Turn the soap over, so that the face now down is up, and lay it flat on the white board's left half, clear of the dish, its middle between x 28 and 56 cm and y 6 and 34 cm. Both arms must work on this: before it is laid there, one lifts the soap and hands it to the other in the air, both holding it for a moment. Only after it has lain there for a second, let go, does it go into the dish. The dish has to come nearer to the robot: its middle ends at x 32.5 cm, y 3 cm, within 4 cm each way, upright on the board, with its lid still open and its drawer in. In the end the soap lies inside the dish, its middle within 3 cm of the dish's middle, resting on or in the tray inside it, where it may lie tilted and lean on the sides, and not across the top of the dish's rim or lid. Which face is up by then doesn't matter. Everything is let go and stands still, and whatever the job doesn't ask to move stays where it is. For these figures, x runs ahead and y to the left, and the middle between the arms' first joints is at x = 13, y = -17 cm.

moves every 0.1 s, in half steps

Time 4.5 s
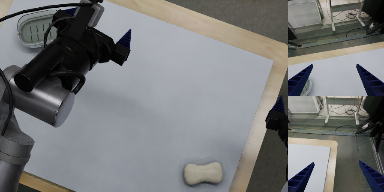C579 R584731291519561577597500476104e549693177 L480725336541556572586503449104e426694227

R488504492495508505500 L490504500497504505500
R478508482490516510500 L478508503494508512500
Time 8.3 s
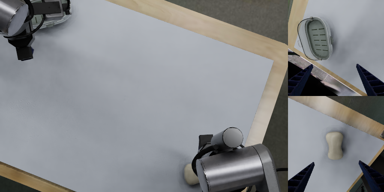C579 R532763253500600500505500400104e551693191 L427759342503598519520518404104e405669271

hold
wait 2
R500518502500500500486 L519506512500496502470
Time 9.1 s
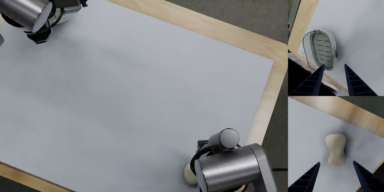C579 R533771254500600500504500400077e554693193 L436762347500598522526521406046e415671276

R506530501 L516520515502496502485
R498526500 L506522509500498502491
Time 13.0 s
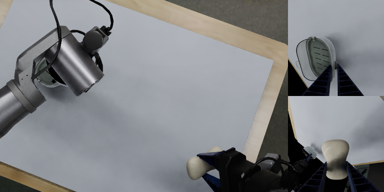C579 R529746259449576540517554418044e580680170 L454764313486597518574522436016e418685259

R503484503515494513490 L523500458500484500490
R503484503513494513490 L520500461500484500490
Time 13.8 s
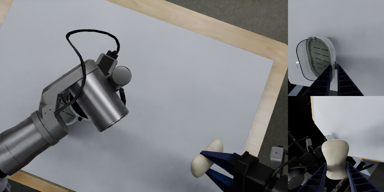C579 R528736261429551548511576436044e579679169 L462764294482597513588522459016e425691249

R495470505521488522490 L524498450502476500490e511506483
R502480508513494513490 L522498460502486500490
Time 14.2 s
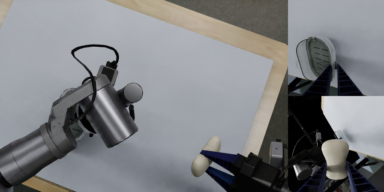C579 R527731262419534548505585448044e577682172 L466764285480597511593522472016e427692246

R498466511524488525490 L528500442500478500490e513506485
R500466510522490526490 L522500454500480500490e507502494
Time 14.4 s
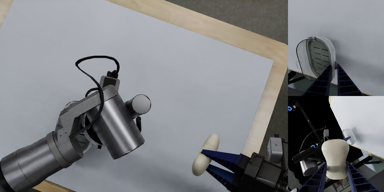C579 R527728262416525547501589454044e576683175 L468764280479597510595522479016e428693244

R502478510514494515490 L513498475500492500490
R500480508513494513490 L512500481502492500490
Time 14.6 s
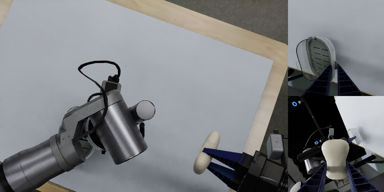C579 R527725263413516546495592460044e575685180 L470764276479597509596522483016e429693243

R497472507518490518490 L511504477502488500490
R497476507516492517490 L511506477500490500490e499498506
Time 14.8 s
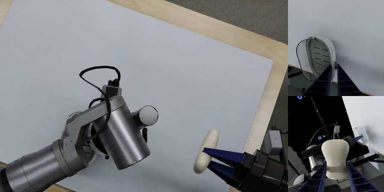C579 R527723264410507543491594466044e574686184 L472765273479597508597522488016e430693242

R502480508513494513490 L505510487500494500490e494496518
R499480506513494513490 L502512498
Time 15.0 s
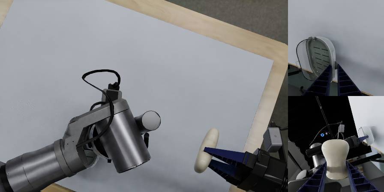C579 R527721264409502542488595470044e574686187 L472766272479597507597522489016e429693243

R499482506511494512490 L502512498502498500490
R499484504510496510490 L502512498502496502490
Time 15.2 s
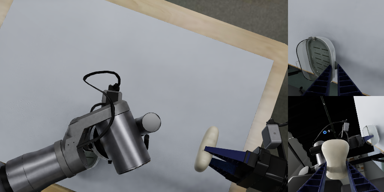C579 R526719264408496540484595474044e573687192 L472767272479597508597522490016e429693244

R501484506510496510490 L500512500e497494521
R499484504508494510490 L500512502e492492526
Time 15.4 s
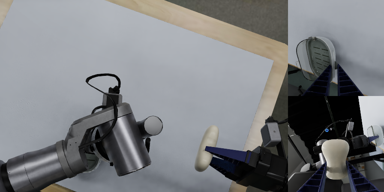C579 R526718264408491538482596478044e573687195 L472769271478597507597522491016e429693245

R499484506508494510490 L498510509
R499488504506498507490 L501506504
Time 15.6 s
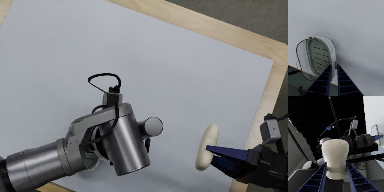C579 R526717265407487536479596480044e572686198 L472769271478597507597522491016e429692246

R500494502e510494508
Re511494502 L501500504e496496511
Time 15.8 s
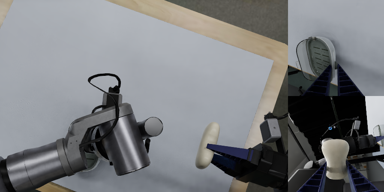C579 R527716265408486536478596480044e573686199 L472770271478597507597522491016e429692246

R499502496 L501500504e496496511
L499500504
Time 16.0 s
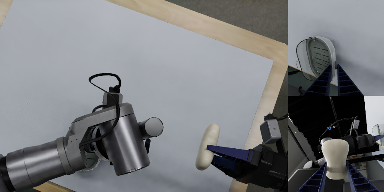C579 R526716265408487536478596480044e574686199 L472770271478597508597522491016e428692247

hold
hold
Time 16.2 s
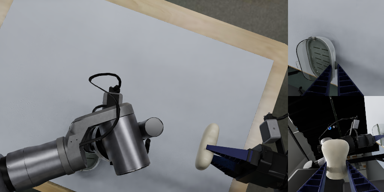C579 R526716265408487536478596480044e573686199 L472770271478597508597522491016e428692247

hold
hold
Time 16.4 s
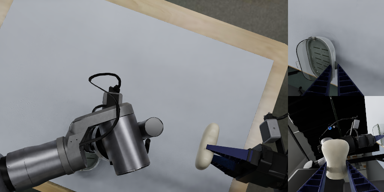C579 R526716265408486536478596480044e573686199 L472770271478597508597522491016e428692247

hold
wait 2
L500500500498500498520
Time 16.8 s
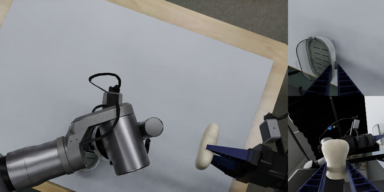C579 R526716265408486536478596480044e573686199 L472770271478597508597522491017e428692248

L500500500498500500520
L500498500500500500516
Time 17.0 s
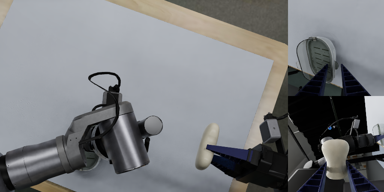C579 R526716265408486536478596480044e574686199 L472770272478597507597522491033e428692248

L500498500
hold
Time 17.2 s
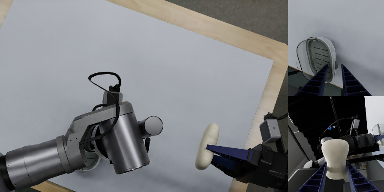C579 R526716265408486536478596480044e574686199 L472769272479597507597522491034e428692248

hold
hold
L505476497500500500509
